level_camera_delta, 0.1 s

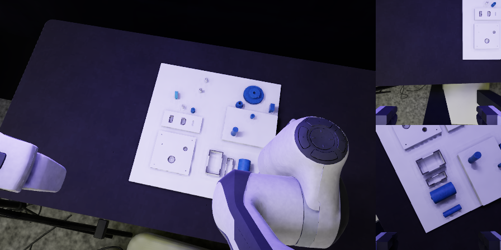R 174 641 110, 0 100 1, 61 -1 79, 78. L -291 493 87, 1 100 -2, 98 -1 -21, 78. Camera 807, 0 94 33, 100 0 0

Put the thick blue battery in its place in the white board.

R484565527498464499500 L500500500500500500501
